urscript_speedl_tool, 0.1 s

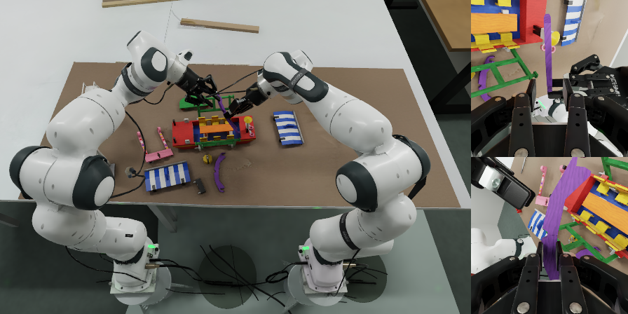R -11 887 637, -74 63 -24, 47 74 49, 19. L -66 852 676, 67 73 -11, 74 -64 22, 36. Camera 1126, 2 89 46, 100 -2 0

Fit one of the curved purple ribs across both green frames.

speedl(in_tool([0.008, 0.005, 0.000, 0.01, 0.04, 0.02]), a=5) # right
rq_move(254) # right
speedl(in_tool([-0.008, 0.001, 0.064, 0.00, 0.03, -0.06]), a=5) # left
rq_move(151) # left
